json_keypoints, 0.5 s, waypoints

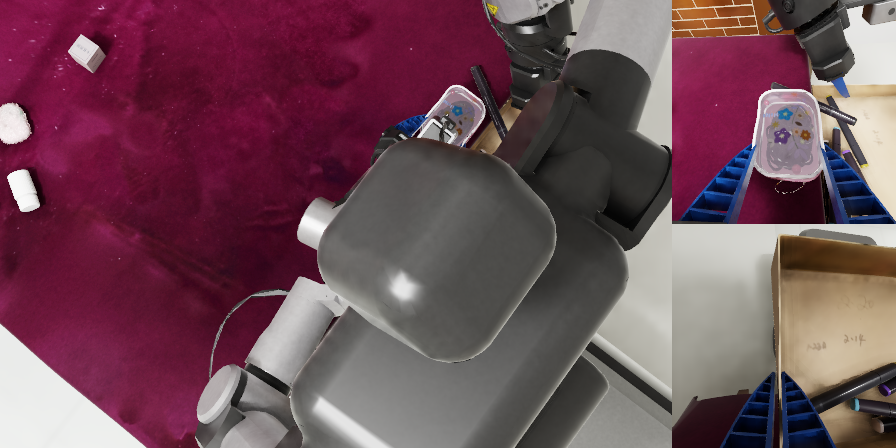R 31 -425 -39, -52 20 -83, 7 98 20, 6. L 147 -278 55, -3 -82 -57, -100 4 0, 62. Camera 63 100 1492, 9 -12 -99, -81 -59 0
{"right": {"points": [92.6, -449.6, 61.0, 29.8, -437.8, -41.4, 31.5, -412.7, -36.3]}, "left": {"points": [150.6, -179.9, 124.1, 106.6, -276.7, 55.1, 188.3, -279.6, 55.5]}}

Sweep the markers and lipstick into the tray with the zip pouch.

{"right": {"points": [92.5, -449.5, 60.9, 29.9, -434.9, -40.9, 31.2, -415.3, -36.9]}, "left": {"points": [193.3, -159.4, 117.2, 154.6, -254.5, 45.5, 226.0, -256.8, 45.7]}}
